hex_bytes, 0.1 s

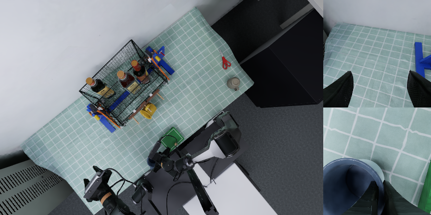R -27 1008 -231, -34 94 4, 54 16 82, 7. L -306 787 -261, -69 56 46, 58 5 81, 58. Camera 1085, 0 100 4, 100 0 0

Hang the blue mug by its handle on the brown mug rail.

7FE80080D800800800FFF800800800800800800669
